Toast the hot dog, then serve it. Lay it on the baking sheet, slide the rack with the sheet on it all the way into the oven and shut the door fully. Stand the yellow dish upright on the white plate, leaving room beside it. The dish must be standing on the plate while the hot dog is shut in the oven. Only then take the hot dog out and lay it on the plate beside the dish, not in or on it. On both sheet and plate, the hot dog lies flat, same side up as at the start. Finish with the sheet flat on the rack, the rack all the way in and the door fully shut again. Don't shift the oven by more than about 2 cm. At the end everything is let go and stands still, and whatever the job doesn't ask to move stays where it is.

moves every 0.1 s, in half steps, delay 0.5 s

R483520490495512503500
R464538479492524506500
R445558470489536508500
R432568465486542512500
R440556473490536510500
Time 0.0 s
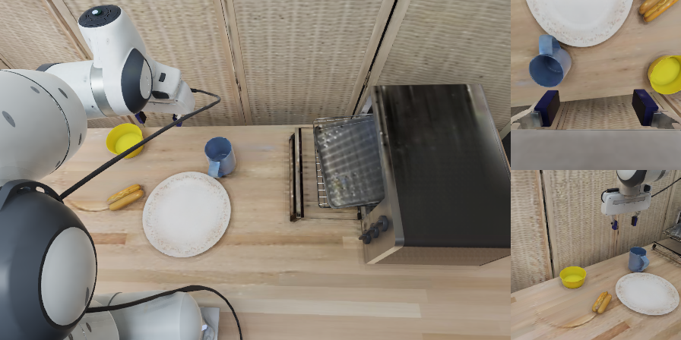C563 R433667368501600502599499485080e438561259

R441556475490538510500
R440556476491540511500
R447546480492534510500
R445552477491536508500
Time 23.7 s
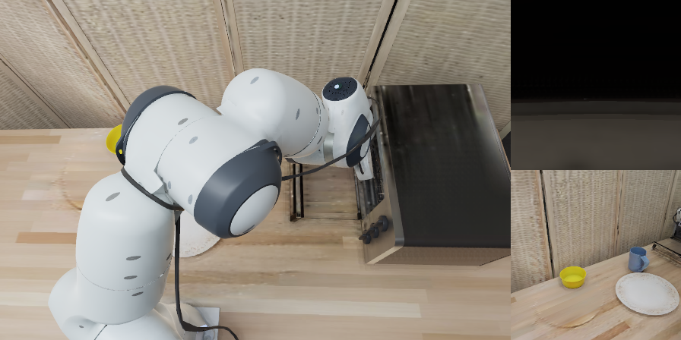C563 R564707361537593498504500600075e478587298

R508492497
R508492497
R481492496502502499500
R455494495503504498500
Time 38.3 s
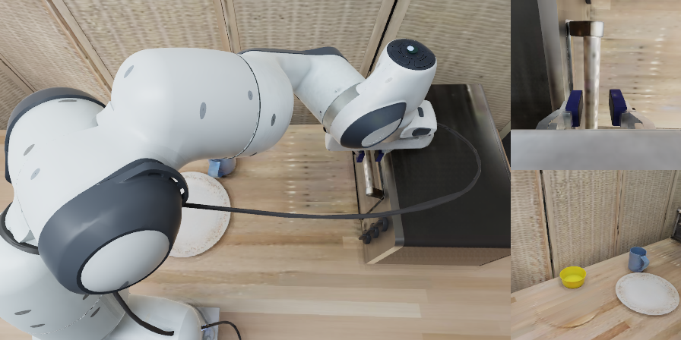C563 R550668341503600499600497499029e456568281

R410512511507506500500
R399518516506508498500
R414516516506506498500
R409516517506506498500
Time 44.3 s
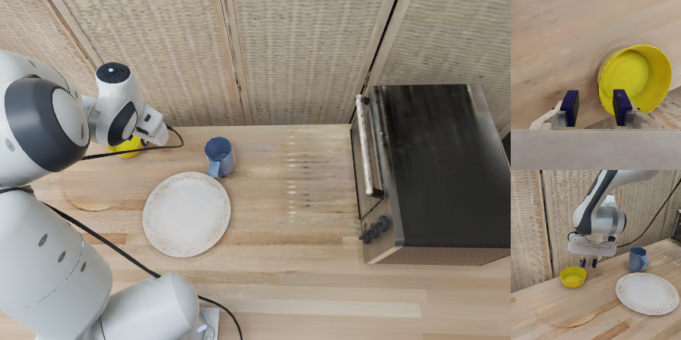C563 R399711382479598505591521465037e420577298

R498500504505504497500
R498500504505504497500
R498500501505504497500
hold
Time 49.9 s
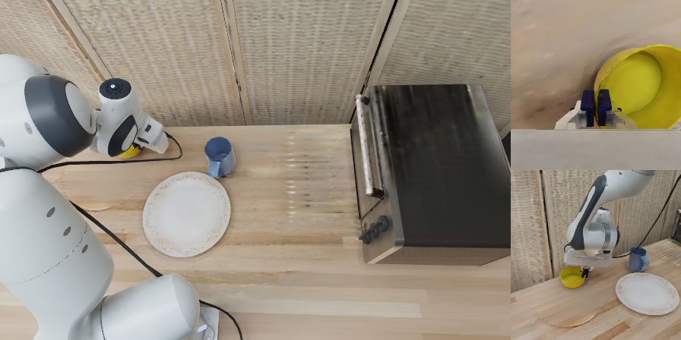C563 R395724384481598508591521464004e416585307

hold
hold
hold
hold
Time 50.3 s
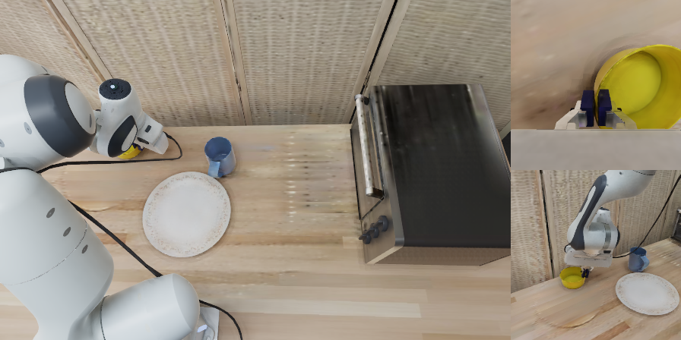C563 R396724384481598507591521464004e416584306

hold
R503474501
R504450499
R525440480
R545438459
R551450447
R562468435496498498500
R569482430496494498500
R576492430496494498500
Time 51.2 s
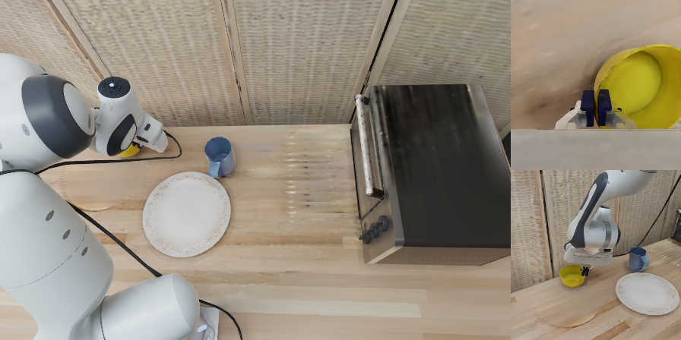C563 R396719384480598509591522464004e418582304

R561494451
R562494452
R562492452
R569492445
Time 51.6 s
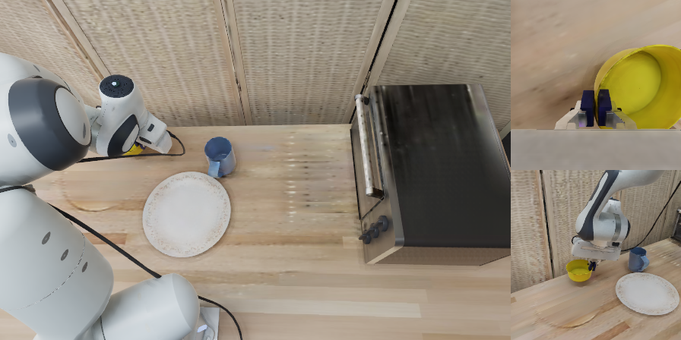C563 R404714377481598509590521462004e421576297

R554492458
R557490456
R557488453
R567490446
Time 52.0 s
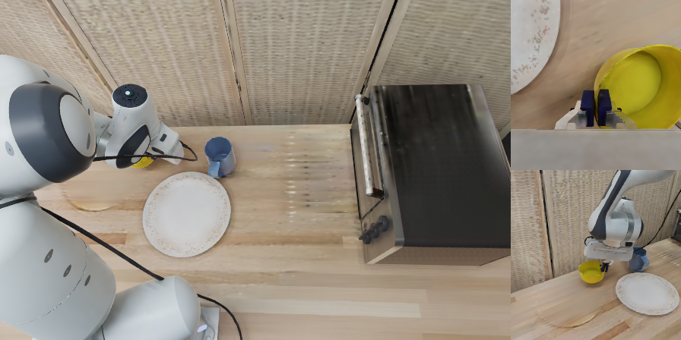C563 R413714368481598507590520462004e426572293

R552490459
R555488457
R557486456
R566488447
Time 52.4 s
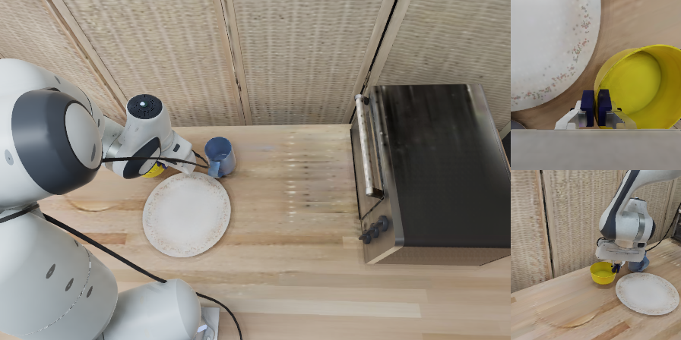C563 R422714360481598507591520462004e429570290

R553488461
R556486458
R561486458
R569486449
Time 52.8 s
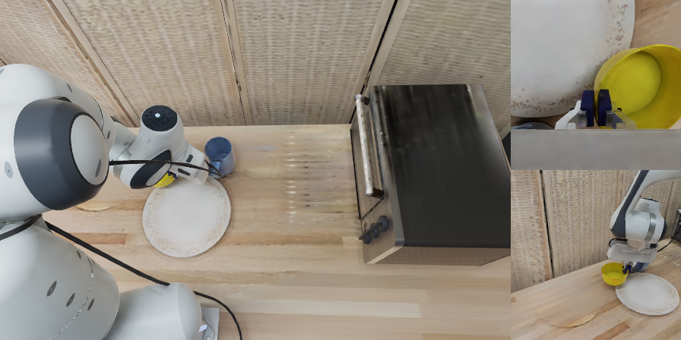C563 R431714353481598506591520462004e433568286

R556488461
R552498466
R542506473
R542512476
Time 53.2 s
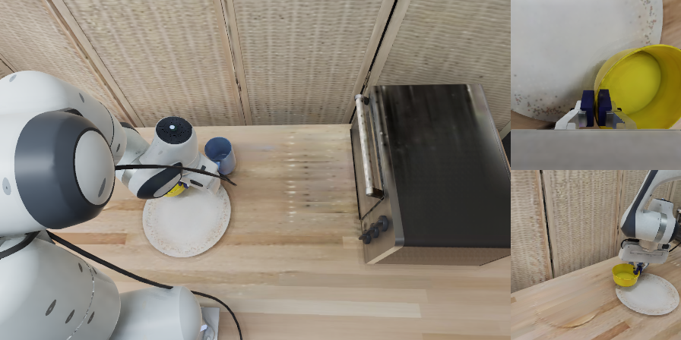C563 R439714345481598506591520463004e436566282

R538514481
R529520492
R521524502
R516528509
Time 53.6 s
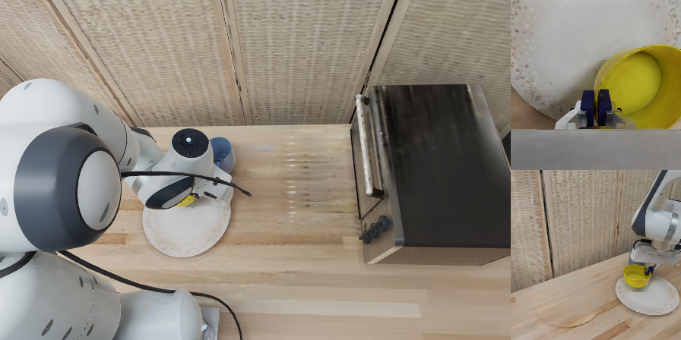C563 R447714338481598507590520462004e438565279

R512532511
R512534514
R511534519
R510536522
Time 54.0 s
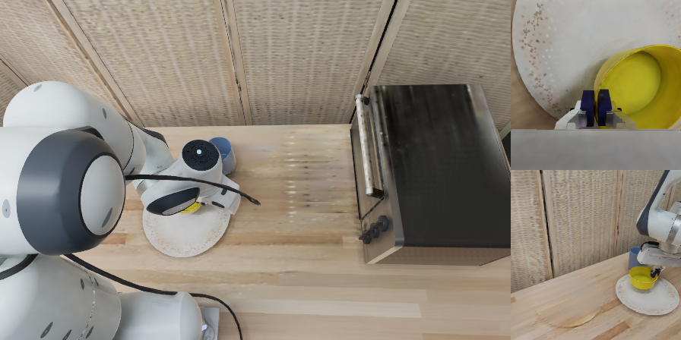C563 R450715334480598508590522463004e439565280

R510534525
R510528525
R510522525
R510518525
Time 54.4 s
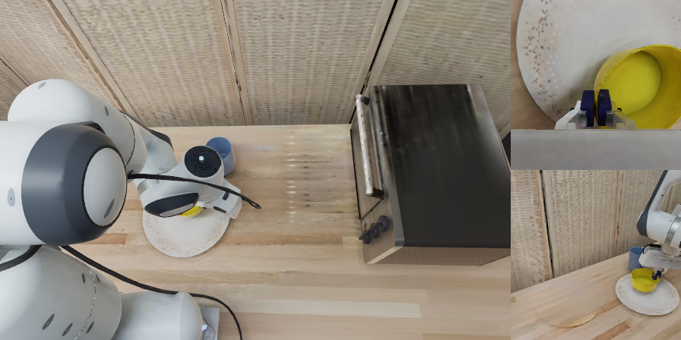C563 R451718332480598508590522463004e439566282

R509516523
R510514522
R508514519
R506512513
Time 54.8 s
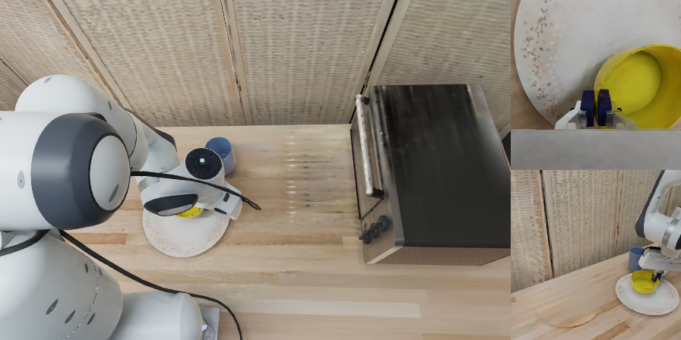C563 R451720332480598508590521463004e439567286

R505508507
hold
hold
R498496497
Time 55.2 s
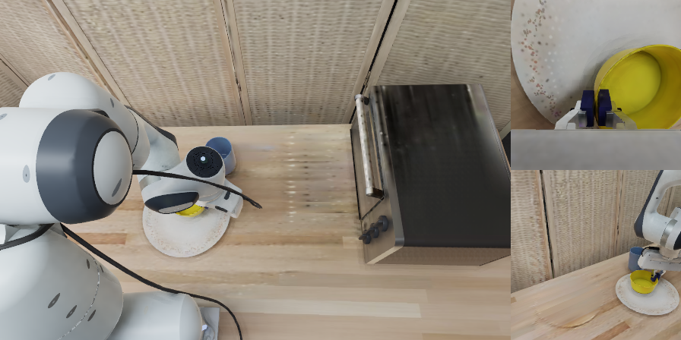C563 R452721334481598508591521464004e439568288

R498496497
R498496497
R499496498
R499496498
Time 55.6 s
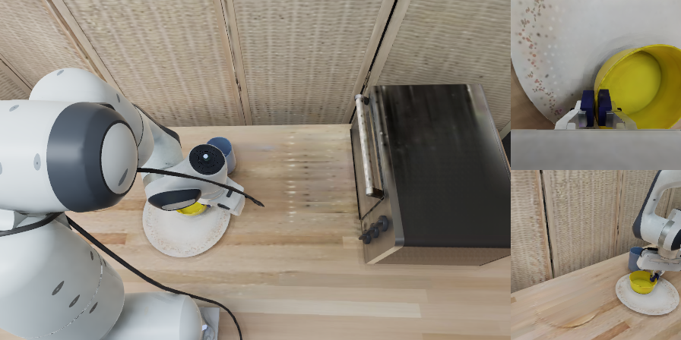C563 R452723335481598507591520464004e439570290

R499496498
R499496498
R499496498
R499496498500500500527
R499496498500500500527
R499496498500500500515
R499496498
R499496498
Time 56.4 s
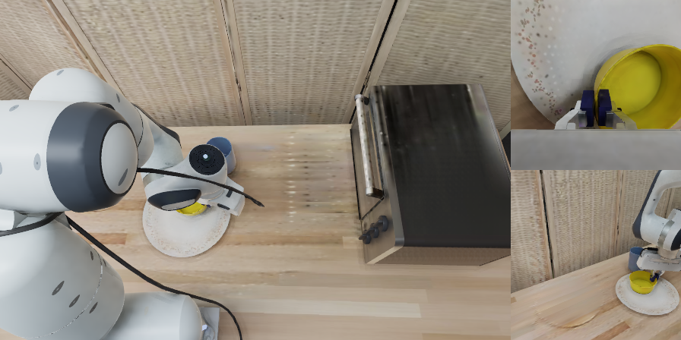C563 R452723335481598507591520464004e439570290

R499496498
R498496497
R504470495
R508444494
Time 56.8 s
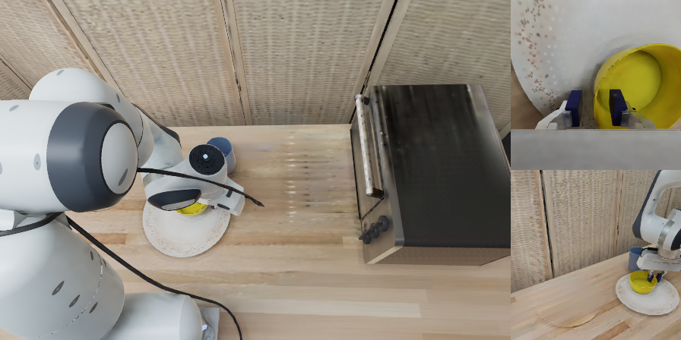C563 R452722335481598507591520464029e439569289

R516418491
R518398487
R541394486502500499500
R569398486499496496500
R587416488499496491505
R596434492495496489505
R597450496494496487500
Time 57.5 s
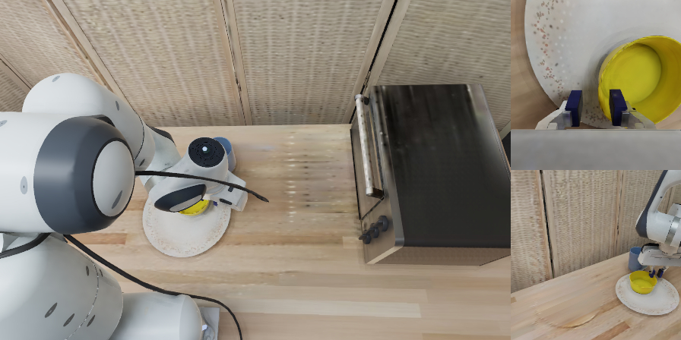C563 R456715336484599506592517465029e441566280

R573468500493498490500
R575470506492498491500
R581468507490496490500
R593464508490496485500
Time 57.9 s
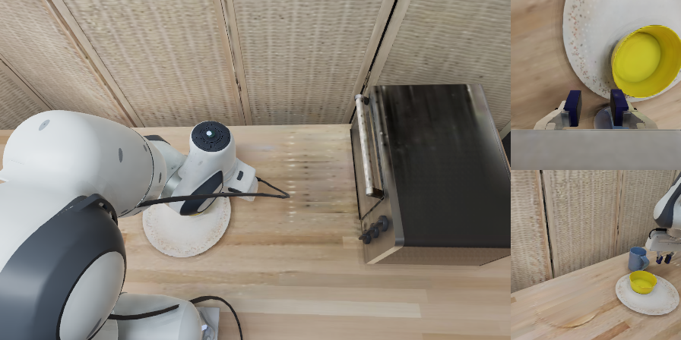C563 R467701336489599507594513469033e444561263

R581468507492498489500
R584466505491498487505
R587464506491496487505
R597460506490496485500
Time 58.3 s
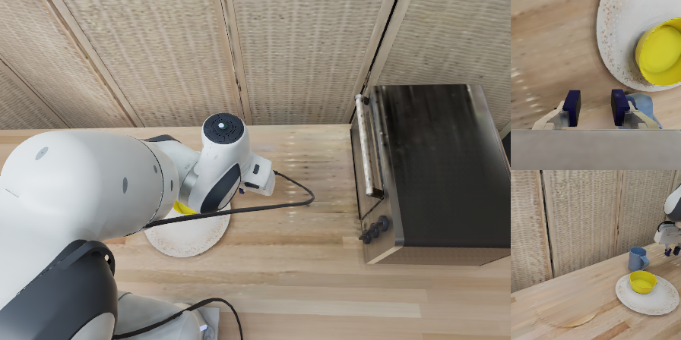C563 R477696336495600506596506473033e445561257

R583466503489498488500
R587466503489496488500
R592468502488496486500
R602464503490494485500
